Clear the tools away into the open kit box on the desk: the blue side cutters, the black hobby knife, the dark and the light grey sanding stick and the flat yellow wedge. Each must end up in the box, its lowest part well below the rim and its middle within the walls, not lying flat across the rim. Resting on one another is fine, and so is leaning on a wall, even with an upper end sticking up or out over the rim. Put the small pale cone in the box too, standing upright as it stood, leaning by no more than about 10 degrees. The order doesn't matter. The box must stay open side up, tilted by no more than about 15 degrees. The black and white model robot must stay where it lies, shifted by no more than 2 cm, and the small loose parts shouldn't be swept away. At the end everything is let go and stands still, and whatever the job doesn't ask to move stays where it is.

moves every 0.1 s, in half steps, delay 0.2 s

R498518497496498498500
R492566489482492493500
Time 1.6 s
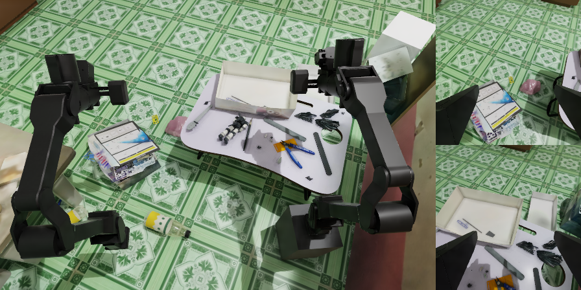C561 R566645389495565576600501505087 L413645379498564577600498505086

R487626472466482488500
R482672449452474486500
R480692423444470485500
R483686403444468485500
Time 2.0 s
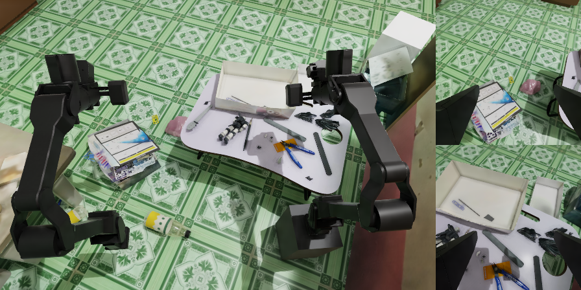C561 R564666384493579561599496516087 L413645379498564577600498505086

R489662394449470488500
R493624403460474493500
R497572435475484496500
R498528474490494500500
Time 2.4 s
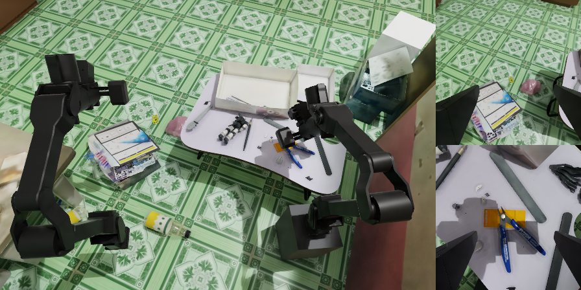C561 R562698363491596528593498537087 L413645379498564577600498505086

R498504497
hold
hold
hold
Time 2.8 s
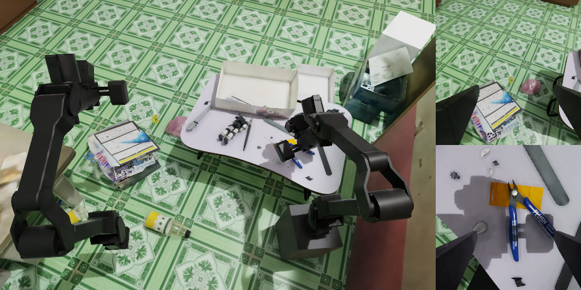C561 R562702360491597523592499540087 L413645379498564577600498505086

R498510501500498500475
R498522501500498500475
R498528501500498500464
R498528501500498500485
R500528503500500500479
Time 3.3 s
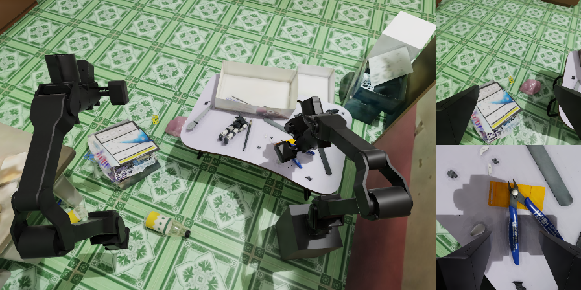C561 R561706360491597523592499540039 L413645379498564577600498505086

R501528502
R500524500500500500494
R499520498500498500505
R500514500
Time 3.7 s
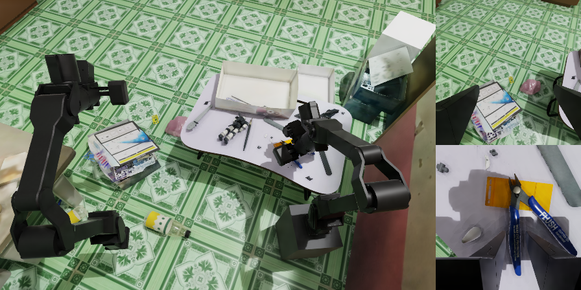C561 R561711360491597523591499540029 L413645379498564577600498505086

R500510500
R498504501
R500504500
R500502500500500500479
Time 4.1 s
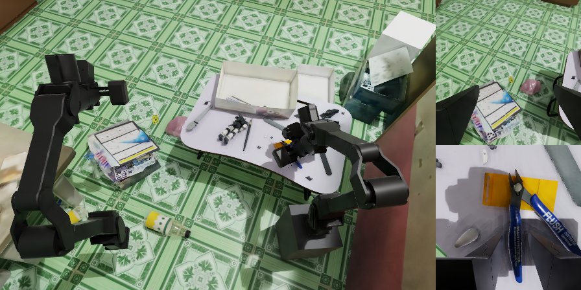C561 R561713360490597523591499541028 L413645379498564577600498505086

R500500500500500500479
R500500500500500500492
R500498503503500500495
R500500500500500500495
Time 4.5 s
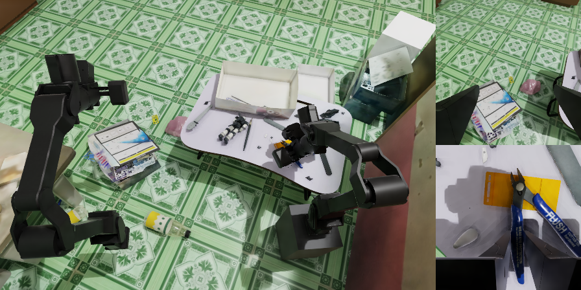C561 R562713360490597523591500541012 L413645379498564577600498505086

hold
R500494500
R498490501
R500480500
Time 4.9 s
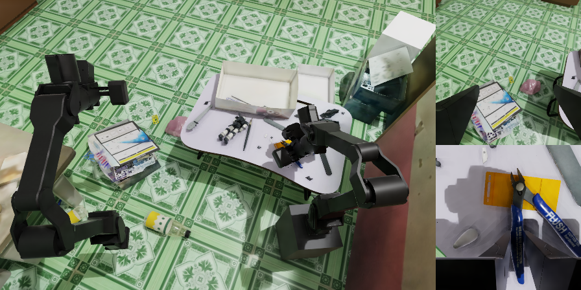C561 R561713360490597523591500541012 L413645379498564577600498505086

R500474497
R500470493
R498470491
R497470490
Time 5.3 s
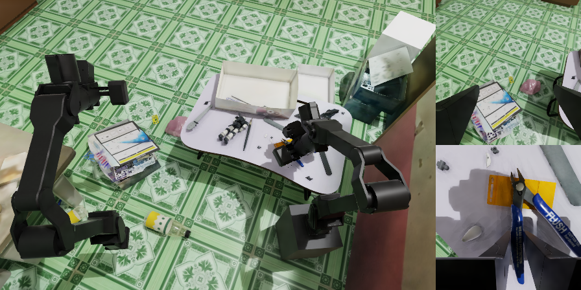C561 R561708360490597523591500541012 L413645379498564577600498505086

R498472491
R498472491
R498470494
R500482497
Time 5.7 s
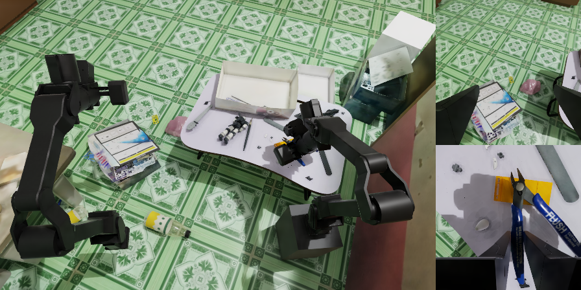C561 R561702358490597523591500541012 L413645379498564577600498505086

R502494499
hold
hold
hold
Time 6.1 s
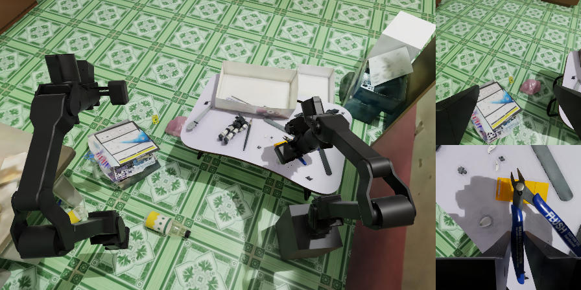C561 R561701357490597523591500541012 L413645379498564577600498505086

hold
R500498503
R501492514500506500490
R497482530500514500490
R498474544500522500490
R496468555500528503490
R497464570500532503490
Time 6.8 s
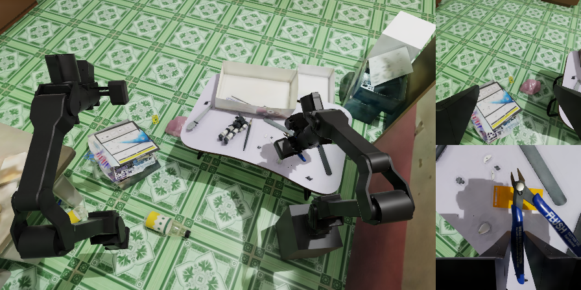C561 R560697364493597524595500531012 L413645379498564577600498505086

R496462578500536503490
R493462585500540503490
R492464590501544502490
R489466596502546503490
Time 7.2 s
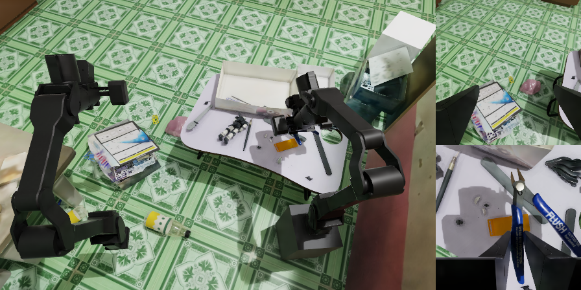C561 R560690378497597525600501509012 L413645379498564577600498505086

R489472596502546503490
R488478594504548505490
R488484591505548504490
R486490588505546504490
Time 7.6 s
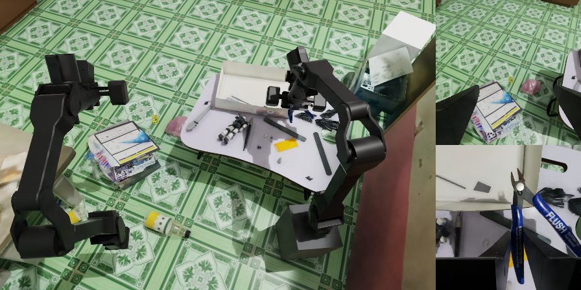C561 R557685399505596527596503473012 L413645379498564577600498505086

R486494582505544504490
R488498574506542505490
R488502564508538504490
R489506556508534504490
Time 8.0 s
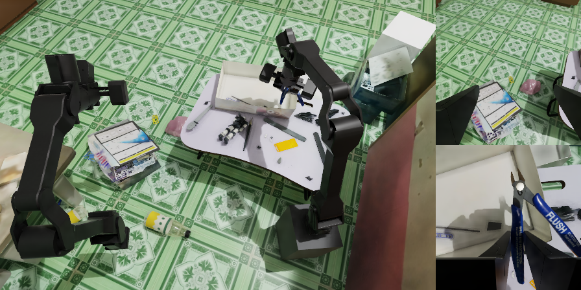C561 R555684413510595529585506448012 L413645379498564577600498505086

R489508546505530504490
R490508537505524504490
R495506526504516502490
R496506515501510502490
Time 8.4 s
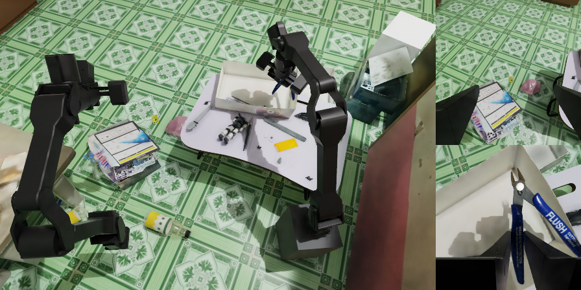C561 R552686423515594530571511431012 L413645379498564577600498505086

R496502505
hold
hold
hold
